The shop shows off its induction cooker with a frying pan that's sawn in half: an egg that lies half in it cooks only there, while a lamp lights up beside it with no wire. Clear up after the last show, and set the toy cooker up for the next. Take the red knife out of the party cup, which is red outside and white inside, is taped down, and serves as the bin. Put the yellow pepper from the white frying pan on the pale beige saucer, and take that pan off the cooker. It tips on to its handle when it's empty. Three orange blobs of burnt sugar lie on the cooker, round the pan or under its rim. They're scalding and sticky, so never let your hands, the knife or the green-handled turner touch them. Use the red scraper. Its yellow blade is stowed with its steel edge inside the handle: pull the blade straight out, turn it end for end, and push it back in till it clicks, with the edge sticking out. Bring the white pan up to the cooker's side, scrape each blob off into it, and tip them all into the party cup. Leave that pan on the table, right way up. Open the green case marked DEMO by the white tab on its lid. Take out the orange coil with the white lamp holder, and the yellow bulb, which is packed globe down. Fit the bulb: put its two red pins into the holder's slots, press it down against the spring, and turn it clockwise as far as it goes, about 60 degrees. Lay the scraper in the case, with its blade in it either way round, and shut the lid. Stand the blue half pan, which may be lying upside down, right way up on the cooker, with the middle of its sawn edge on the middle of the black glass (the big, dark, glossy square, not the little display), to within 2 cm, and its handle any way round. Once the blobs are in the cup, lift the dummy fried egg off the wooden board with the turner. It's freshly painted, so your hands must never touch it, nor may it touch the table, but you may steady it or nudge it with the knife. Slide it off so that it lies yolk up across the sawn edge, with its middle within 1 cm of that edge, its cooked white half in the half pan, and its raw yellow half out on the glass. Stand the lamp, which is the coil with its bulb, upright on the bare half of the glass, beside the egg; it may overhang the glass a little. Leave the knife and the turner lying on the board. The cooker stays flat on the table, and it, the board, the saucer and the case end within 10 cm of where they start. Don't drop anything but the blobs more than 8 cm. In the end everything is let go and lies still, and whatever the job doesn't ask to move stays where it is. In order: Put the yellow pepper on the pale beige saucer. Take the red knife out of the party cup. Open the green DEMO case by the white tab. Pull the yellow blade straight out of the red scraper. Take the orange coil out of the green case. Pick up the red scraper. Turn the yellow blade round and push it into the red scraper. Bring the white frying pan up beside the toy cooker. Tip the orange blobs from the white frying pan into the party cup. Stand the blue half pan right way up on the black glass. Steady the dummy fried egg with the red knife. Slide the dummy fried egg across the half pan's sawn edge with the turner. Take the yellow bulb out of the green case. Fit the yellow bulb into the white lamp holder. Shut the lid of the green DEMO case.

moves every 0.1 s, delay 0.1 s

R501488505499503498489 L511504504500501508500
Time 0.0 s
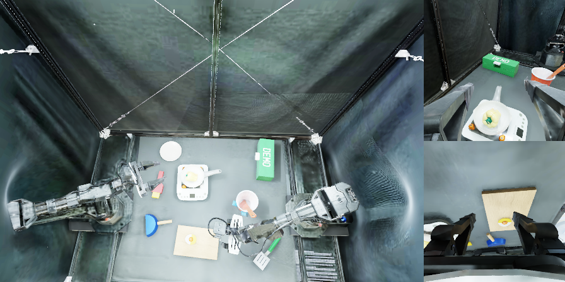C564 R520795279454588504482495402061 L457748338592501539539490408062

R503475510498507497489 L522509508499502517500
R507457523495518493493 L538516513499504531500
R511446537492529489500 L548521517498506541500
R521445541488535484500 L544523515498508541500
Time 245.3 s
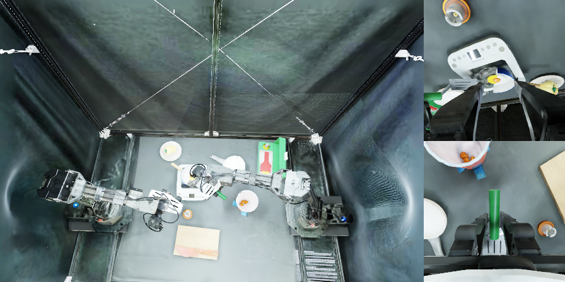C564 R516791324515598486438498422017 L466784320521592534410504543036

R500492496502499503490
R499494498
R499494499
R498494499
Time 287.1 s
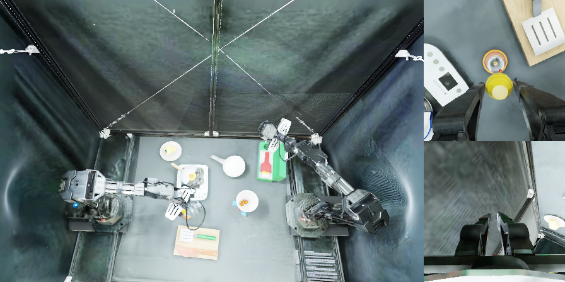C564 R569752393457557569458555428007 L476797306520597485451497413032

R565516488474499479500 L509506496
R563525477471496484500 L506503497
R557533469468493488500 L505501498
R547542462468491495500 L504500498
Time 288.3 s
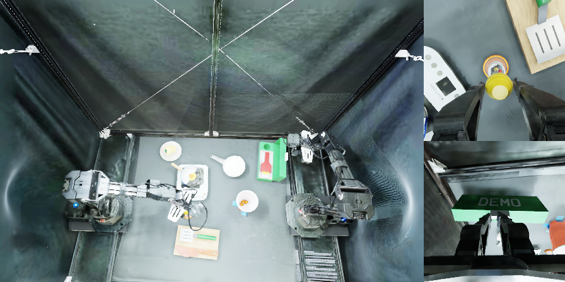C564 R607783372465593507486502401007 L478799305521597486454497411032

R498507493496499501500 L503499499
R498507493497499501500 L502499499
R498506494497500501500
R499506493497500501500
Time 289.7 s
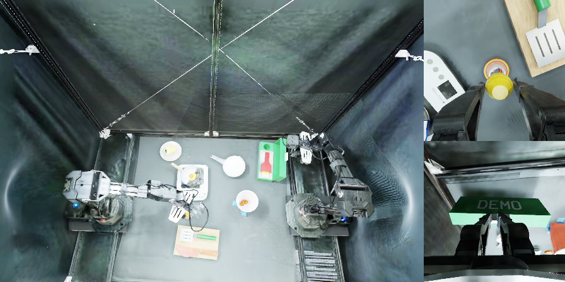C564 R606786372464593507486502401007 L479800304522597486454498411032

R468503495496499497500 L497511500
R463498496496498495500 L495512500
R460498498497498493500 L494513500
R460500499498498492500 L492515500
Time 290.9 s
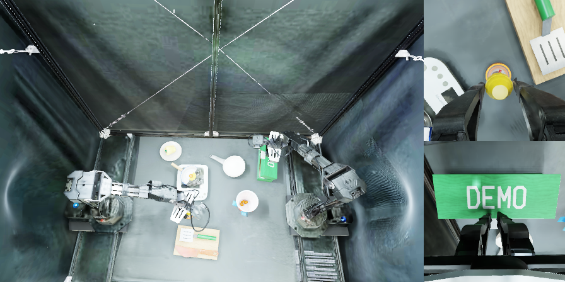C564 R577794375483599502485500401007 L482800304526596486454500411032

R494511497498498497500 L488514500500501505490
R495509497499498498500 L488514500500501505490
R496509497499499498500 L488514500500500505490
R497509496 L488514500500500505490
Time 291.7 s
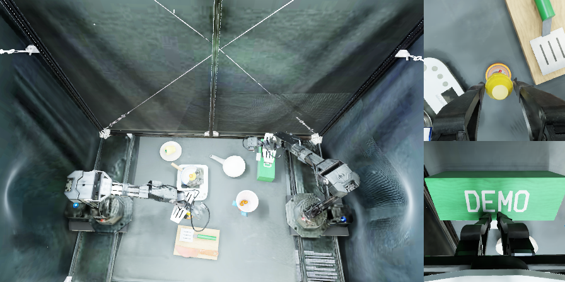C564 R574799375488599502485500401007 L482800304526596486454500411032

R499506495 L488514500500501505490
R500506495 L489514500500501505490
R500506495 L488514500500500505490
R500506495 L488514500500500505490
R500506495 L488514500500501505490
R500506495 L488514500500501505490
R500506495 L488514500500500505490
R500506495 L488514500500500505490
R500506495 L488514500500501505490
R500506495 L488514500500501505490
R499506494 L488514500500500505490
R500506495 L488514500500501505490
R499498495 L488511500500501505490
R499490495 L489508501500501505490
R503475494 L490504501500501505490
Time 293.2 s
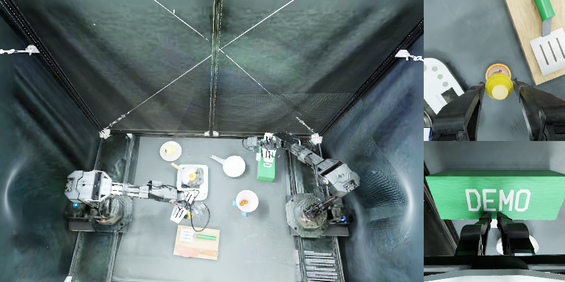C564 R574799376488599502486500401007 L482800304526596486454500411032

R507460495 L491501501500501505490
R524450493 L493499502500501504490
R540446493 L497495502
R551447489 L499495502
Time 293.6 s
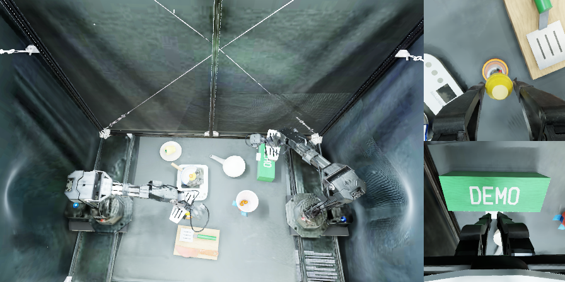C564 R578785374488599501487499401007 L480801304521597486453497412032

R553450484 L500496502
R543461482 L501496502
R534471483 L500497502
R518485489 L500497502
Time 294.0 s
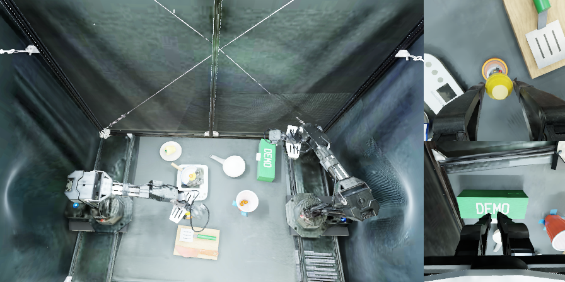C564 R594769369488599502486500401007 L480800304520597486453497412032

R508494493 L500497502
R502500496 L500498502
R501501497 L500498502
R501501498 L500498502
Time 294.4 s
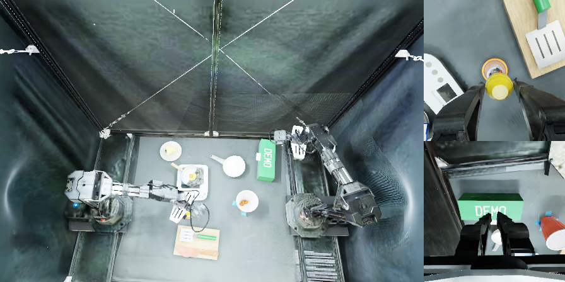C564 R597766368489599502486500401007 L480800304520597486453497412032

R501501498 L500498502
R501502498 L500498502
R500502499 L500498502
R501502499 L500498502
R501502499 L500498501
R500502499 L500498501
R501502499
R501502499
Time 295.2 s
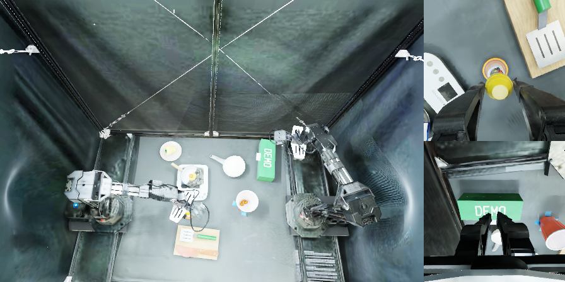C564 R597766368489599502486500401007 L480800304521597486453497412032

R500502499
R500502499
R500502499 L502499500
R501502498 L504499501500499498490
R501502498 L503499501
L502500501
R501502499
hold
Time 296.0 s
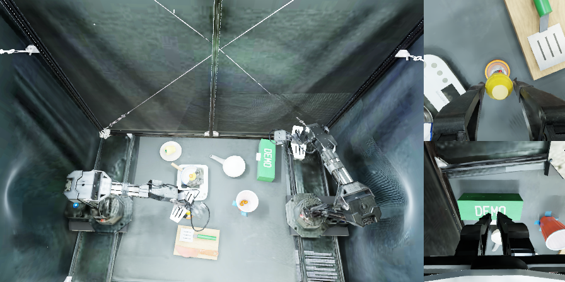C564 R597766368489599502486500401007 L481799304523596486453498411032

R500502499 L499502500
R500502499 L499502500
R500502499 L499502500
R501502499 L498502500
R501502499 L498502499
L498502499
L498502499
L498502499
L498502499
L497504499
L497505499500500502490
L498505499
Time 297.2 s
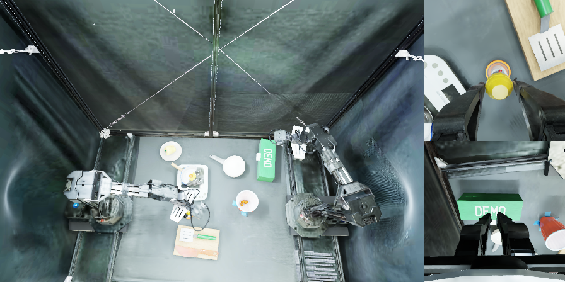C564 R597766367489599501487500401007 L481799305523596486454498411032

L497506499500501503490
L497506499
L498504498
L500503499
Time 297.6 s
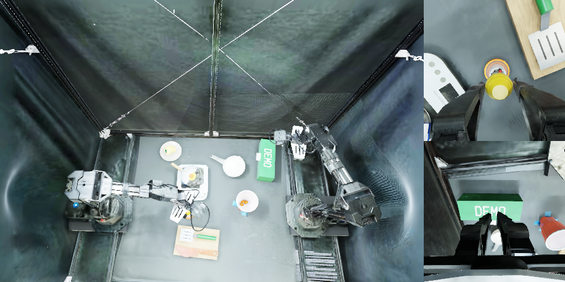C564 R597766367489599501487500401007 L480800304521597486454497411032

L500503499
L500502499
L500502499
L500502499
L500502499
L500502499
L500502499
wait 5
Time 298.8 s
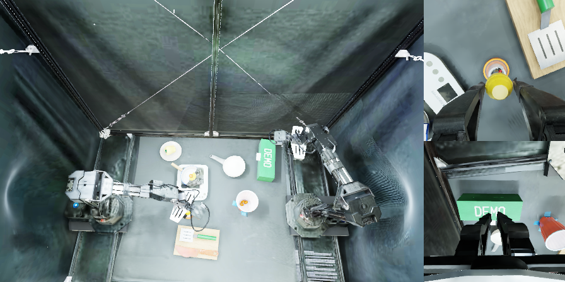C564 R597767367489599501487499401007 L480801304520597486454497411032

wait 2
L502501499
L501502499
L501503499
L501504499
L501505499
L500507500500500501490
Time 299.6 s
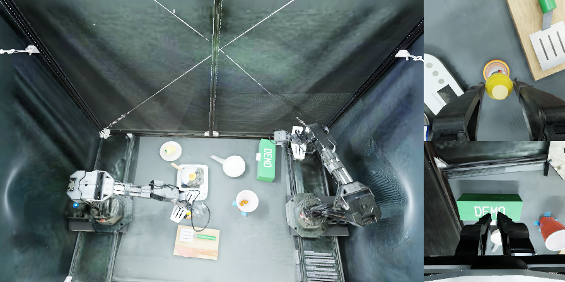C564 R597767367489599501487499401007 L480802304520597486454497411032

L499507499
L499508499
L500505499
L499504499
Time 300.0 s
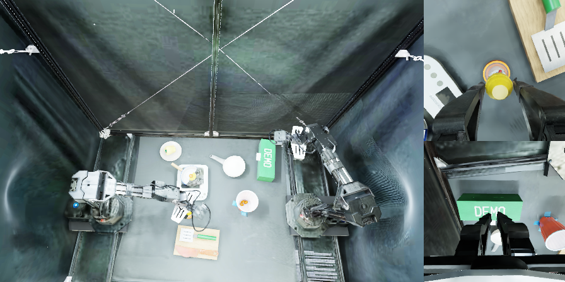C564 R597767367489599501487499401007 L481803305520597486454497411032

L498503499
L498502499
L498502499
L498502499
L498502499
L498502499
L497502499
L497502499
L497502499
L497502499
L498502499
L498504500500500499490
L498506500499500498490
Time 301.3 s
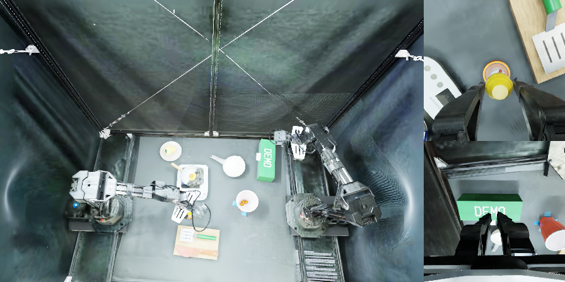C564 R597767367489599501487499401007 L481804304520597486454497411032

L498505500499506498490
L497503501499512499490
L497502501500516500490
L496502502500517501490
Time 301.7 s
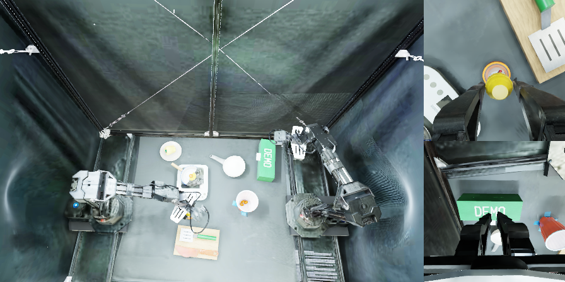C564 R597767367489599501487499401007 L481805304522596483444498417032

L497501502500518502490
L498501503499518502490
L498501503499518502490
L498501502499518501490
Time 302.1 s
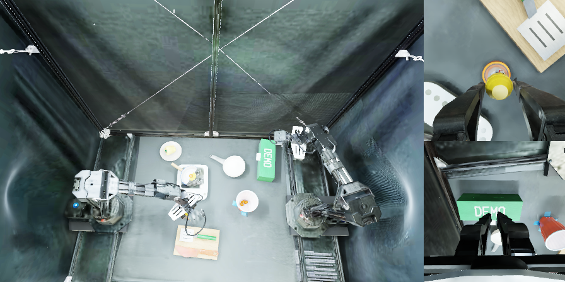C564 R597767367489599501487499401007 L480805304517596479425498433032

L498501502500519501490
L499501503500519501490
L498501503500519502490
L498501503499518502490
